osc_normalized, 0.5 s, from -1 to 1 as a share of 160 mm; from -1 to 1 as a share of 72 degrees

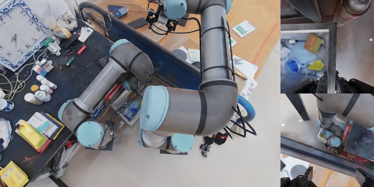R 536 -83 1000, -4 13 -99, 25 96 12, 88. L 453 -13 308, -10 -11 -99, 75 -66 0, 15. Camera -32 -13 1698, 30 1 -95, 5 -100 1

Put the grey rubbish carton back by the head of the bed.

[0.000, 0.000, 0.000, 0.000, 0.000, 0.000, -1.00, 0.002, -0.001, -0.004, 0.000, 0.000, 0.000, 1.00]
